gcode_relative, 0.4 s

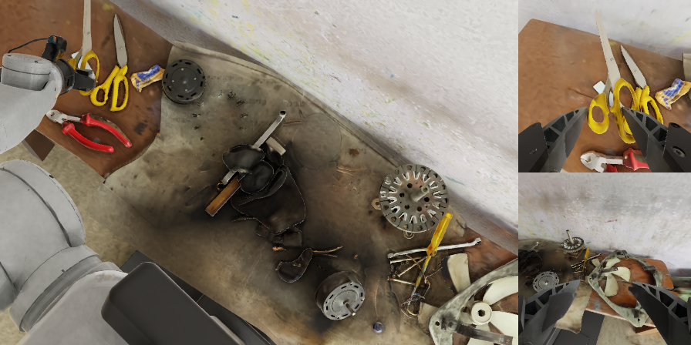R 241 -406 255, 74 31 -60, 37 -93 -3, 79. L 206 589 60, 35 29 -89, 52 -85 -7, 52. Camera 114 -28 1313, 16 15 -98, 68 -73 0

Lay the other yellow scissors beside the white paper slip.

T2 G91 G1 X-44.2 Y28.7 Z-22.8 A-4.1 B-0.4 C15.0 S33.5
